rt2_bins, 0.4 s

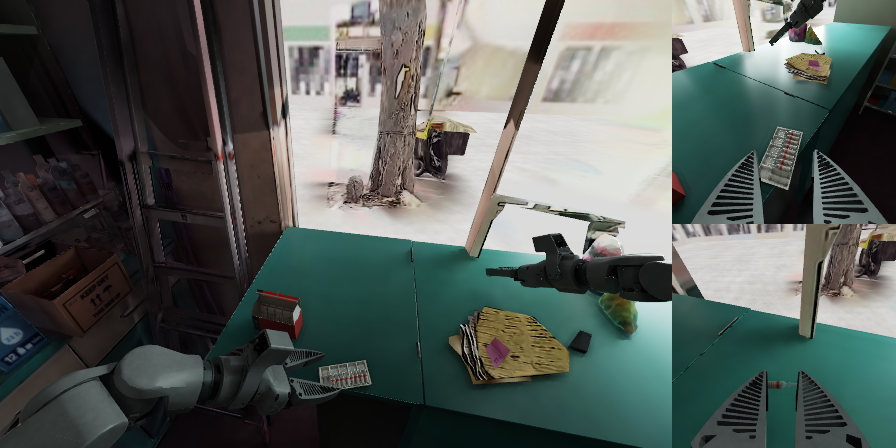R 681 -460 75, 73 24 -64, 24 -97 -9, 39. L 366 49 71, 38 -70 -61, -88 -47 -1, 70. Base. Camera 59 25 644, 84 1 -54, 1 -100 0

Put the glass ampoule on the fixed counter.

0 130 124 89 128 128 128 176 131 140 127 156 147 85 78 128 128 128
